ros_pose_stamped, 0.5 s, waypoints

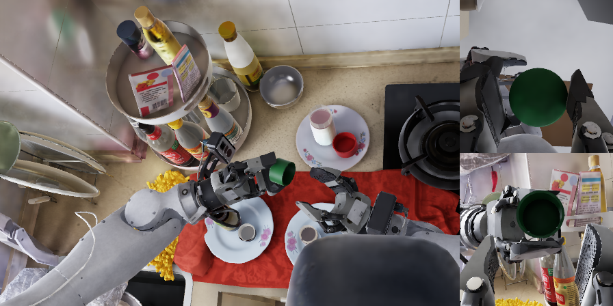R 335 106 319, 34 76 56, 94 -33 -12, 62. L 367 164 334, 40 -92 6, 18 15 97, 44. Camera 117 -10 1131, 31 30 -90, 10 -96 -28
right_pose: {position: {x: 0.3352, y: 0.1058, z: 0.3194}, orientation: {x: -0.411, y: -0.228, z: -0.705, w: 0.531}}
right_gripper: {position: 0.0624}
left_pose: {position: {x: 0.3675, y: 0.1638, z: 0.3336}, orientation: {x: 0.650, y: 0.213, z: 0.068, w: 0.726}}
left_gripper: {position: 0.0439}

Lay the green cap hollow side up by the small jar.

right_pose: {position: {x: 0.3502, y: 0.1388, z: 0.3450}, orientation: {x: -0.410, y: -0.228, z: -0.705, w: 0.531}}
right_gripper: {position: 0.0630}
left_pose: {position: {x: 0.3674, y: 0.1636, z: 0.3335}, orientation: {x: 0.650, y: 0.213, z: 0.068, w: 0.726}}
left_gripper: {position: 0.0000}
